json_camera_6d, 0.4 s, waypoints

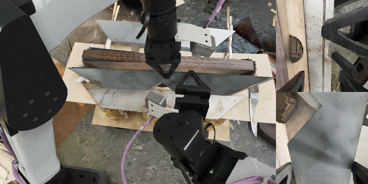R 124 -12 469, 17 -76 63, -8 -64 -76, 75. L 67 -59 447, 21 62 76, -15 78 -60, 43. Camera 542, -8 -39 -92
{"right": {"position": [0.124, -0.012, 0.469], "rotation": [-0.983, -0.073, 0.171, -0.084, -0.645, -0.760], "gripper": 0.075}, "left": {"position": [0.067, -0.059, 0.447], "rotation": [0.968, -0.013, -0.252, -0.147, 0.783, -0.604], "gripper": 0.043}}

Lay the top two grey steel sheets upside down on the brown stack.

{"right": {"position": [0.121, -0.015, 0.466], "rotation": [-0.985, -0.082, 0.151, -0.066, -0.634, -0.771], "gripper": 0.064}, "left": {"position": [0.067, -0.057, 0.451], "rotation": [0.967, -0.012, -0.253, -0.149, 0.782, -0.606], "gripper": 0.043}}
